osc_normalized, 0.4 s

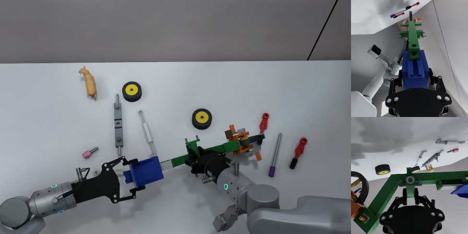R 466 31 126, 67 45 -60, -38 89 24, 16. L 394 175 175, 34 -94 -9, 89 28 36, 54. Camera 110 81 1052, 44 0 -90, 1 -100 0

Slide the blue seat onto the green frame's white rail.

[0.000, -0.004, -0.001, -0.002, 0.001, -0.004, 1.00, 0.014, -0.034, -0.012, -0.001, -0.014, 0.014, -0.20]
